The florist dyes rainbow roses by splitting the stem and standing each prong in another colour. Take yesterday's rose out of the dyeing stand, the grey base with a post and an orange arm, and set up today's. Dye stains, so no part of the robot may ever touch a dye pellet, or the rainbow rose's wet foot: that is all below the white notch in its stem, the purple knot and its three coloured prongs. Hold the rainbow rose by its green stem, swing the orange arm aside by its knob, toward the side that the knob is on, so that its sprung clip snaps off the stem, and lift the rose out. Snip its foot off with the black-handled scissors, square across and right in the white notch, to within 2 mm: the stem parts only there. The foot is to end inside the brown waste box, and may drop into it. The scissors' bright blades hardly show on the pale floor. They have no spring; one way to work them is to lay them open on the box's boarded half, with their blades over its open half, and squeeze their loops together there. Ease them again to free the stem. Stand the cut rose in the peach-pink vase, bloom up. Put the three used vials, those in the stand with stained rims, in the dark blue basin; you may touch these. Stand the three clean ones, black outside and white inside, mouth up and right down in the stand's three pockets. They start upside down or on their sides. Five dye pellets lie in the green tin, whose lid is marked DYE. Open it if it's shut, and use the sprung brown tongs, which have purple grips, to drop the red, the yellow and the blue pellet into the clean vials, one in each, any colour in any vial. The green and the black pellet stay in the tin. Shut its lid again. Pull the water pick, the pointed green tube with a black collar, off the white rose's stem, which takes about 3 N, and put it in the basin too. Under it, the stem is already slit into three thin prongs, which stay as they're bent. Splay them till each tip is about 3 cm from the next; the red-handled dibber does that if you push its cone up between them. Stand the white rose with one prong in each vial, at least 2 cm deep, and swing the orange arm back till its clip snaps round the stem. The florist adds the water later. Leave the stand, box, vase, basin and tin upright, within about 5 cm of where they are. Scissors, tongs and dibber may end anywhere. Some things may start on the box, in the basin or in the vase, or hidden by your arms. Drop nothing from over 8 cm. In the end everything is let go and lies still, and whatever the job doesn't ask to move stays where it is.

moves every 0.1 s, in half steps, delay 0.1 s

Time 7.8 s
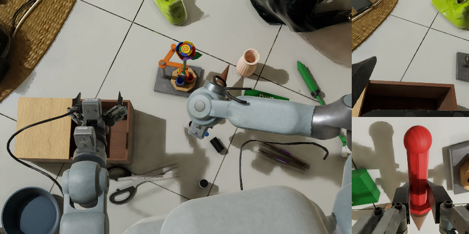C580 R528852322514595529410500544021e598744283 L451808321500558582600498502102e453754168

R508554501
R506530501
R506512499
hold
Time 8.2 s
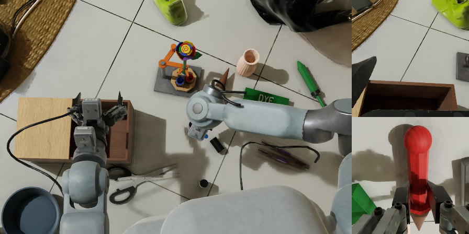C580 R529860322515595528410501544021e595747281 L451808321500558582600498502102e452754168

hold
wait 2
R500500500500498498519 L519502511500510500460
R500500500500498500519 L537504524500522500460
R500500502500500500516 L559508539502536500460e420508548
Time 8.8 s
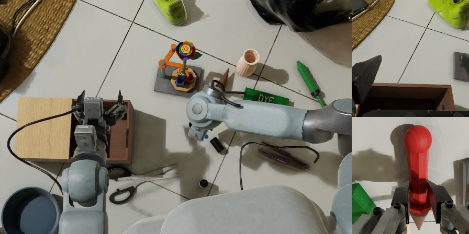C580 R529860322515595529410501544028e595747281 L454808322504557582600497497082e449754170

R502500502500502500505 L574512548502544500466e409508567
R502470502 L583514555502548502478
R500440502 L588512560502550502489
R493426507498506510500 L588512560502552502500
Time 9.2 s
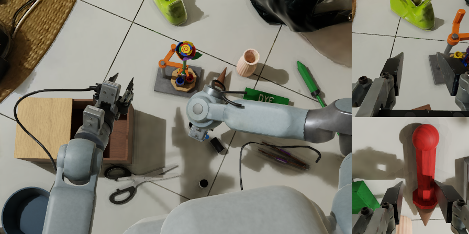C580 R530855322516595528410502544039e598745281 L473810333534556575592498461039e433756187

R487428504495510519500 L586514560502552502500
R491440507492518529500 L573514554502546502500
R486452510488522539500e563472485 L560514546502538502500
R488456510485526542500e569476472 L542512533502526502500
